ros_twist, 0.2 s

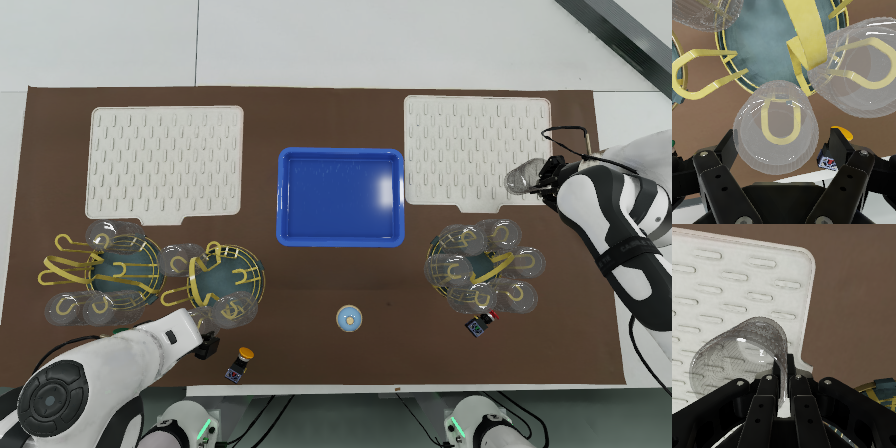R 618 -504 93, 6 6 -100, -99 -10 -7, 8. L 307 289 157, 0 1 -100, -26 -97 -1, 80. Camera 449 -1 856, 12 -2 -99, -1 -100 2

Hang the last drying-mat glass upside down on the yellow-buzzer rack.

right_twist: {linear: {x: -0.022, y: 0.137, z: 0.148}, angular: {x: 0.63, y: 0.00, z: -0.01}}
right_gripper: {position: 0.000}
left_twist: {linear: {x: 0.002, y: -0.003, z: 0.126}, angular: {x: 0.00, y: 0.00, z: 0.00}}
left_gripper: {position: 0.080}
